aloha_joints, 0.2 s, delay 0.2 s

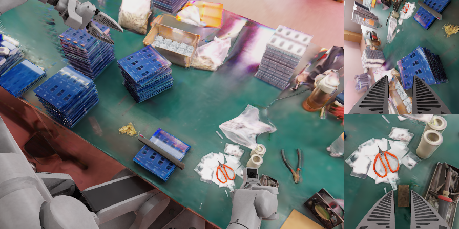R joints -51 -59 -48 -87 26 -47 42, 549 -312 26, 27 29 -92, 73 -69 0, 38. L joints 106 74 -35 -87 -4 -40 -63, 522 409 349, 58 -46 -67, -62 28 -73, 58. Camera 105 -446 1089, 37 45 -81, 77 -64 0
[1.853, 1.299, -0.602, -1.526, -0.066, -0.691, -1.105, 0.48, -0.890, -1.030, -0.830, -1.514, 0.462, -0.816, 0.726, 0.32]

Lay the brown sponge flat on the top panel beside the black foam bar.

[1.853, 1.299, -0.602, -1.526, -0.066, -0.691, -1.105, 0.50, -0.895, -1.018, -0.835, -1.486, 0.456, -0.781, 0.725, 0.27]
